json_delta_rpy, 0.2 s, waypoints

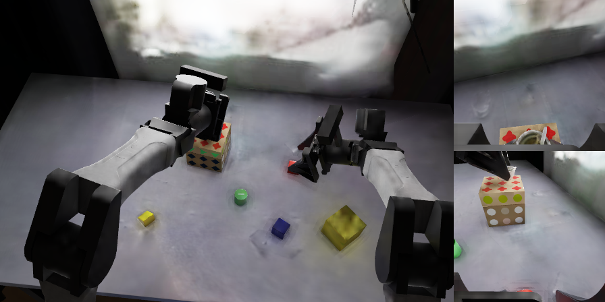R 557 -84 30, 25 88 -41, 96 -27 2, 65. L 560 132 114, 82 -17 -54, -21 -98 0, 40. Camera -4 2 834, 57 9 -82, 17 -99 1

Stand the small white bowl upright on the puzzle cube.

{"right": {"position": {"x": -7.4, "y": 3.1, "z": -22.4}, "rotation": {"roll": -0.7, "pitch": 3.1, "yaw": -0.6}, "grip": 0.87}, "left": {"position": {"x": -8.2, "y": 3.5, "z": -5.2}, "rotation": {"roll": 0.0, "pitch": 0.4, "yaw": 0.2}, "grip": 0.38}}
